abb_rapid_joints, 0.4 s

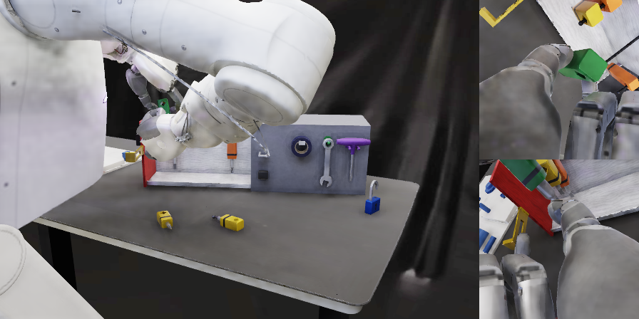R joints 32 -73 30 121 96 -33 -17, 341 -88 157, 78 62 -7, 61 -74 27, 35, tips -45 -77 198, -42 -119 196, -23 -77 97, -3 -80 91, 15 -86 82. L joints 111 -21 -27 113 -106 31 -24, 400 -43 202, 46 27 -85, 54 -84 3, 23, tips -41 83 196, -41 114 196, -20 77 100, 0 78 93, 19 82 85. Camera -416 -695 397, 84 46 -29, 48 -87 0
T_ROB_R: MoveAbsJ [32.5,-72.8,29.5,120.6,95.9,-32.6,-17.4], vmax, fine, tool0;
T_ROB_R: g_MoveTo 35.2;
T_ROB_R: Set_thumb [-45.4,-77.0,197.8];
T_ROB_R: Set_index [-41.8,-118.9,196.0];
T_ROB_R: Set_middle [-23.0,-77.4,97.4];
T_ROB_R: Set_ring [-2.8,-79.7,90.9];
T_ROB_R: Set_little [15.0,-86.4,81.6];
T_ROB_L: MoveAbsJ [111.2,-20.6,-27.1,113.4,-106.5,31.1,-24.0], vmax, fine, tool0;
T_ROB_L: g_MoveTo 22.7;
T_ROB_L: Set_thumb [-41.3,83.3,195.9];
T_ROB_L: Set_index [-40.8,114.2,196.4];
T_ROB_L: Set_middle [-20.3,76.6,99.8];
T_ROB_L: Set_ring [0.1,78.4,93.4];
T_ROB_L: Set_little [19.3,82.4,85.1];

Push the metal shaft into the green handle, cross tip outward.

T_ROB_R: MoveAbsJ [42.9,-74.0,18.9,120.8,82.0,-30.9,-18.5], vmax, fine, tool0;
T_ROB_R: g_MoveTo 38.2;
T_ROB_R: Set_thumb [-45.2,-77.6,197.7];
T_ROB_R: Set_index [-41.5,-118.2,195.8];
T_ROB_R: Set_middle [-22.9,-77.3,97.5];
T_ROB_R: Set_little [14.9,-86.5,81.5];
T_ROB_L: g_MoveTo 0.0;
T_ROB_L: Set_thumb [-41.5,82.9,196.1];
T_ROB_L: Set_index [-40.8,114.3,196.4];
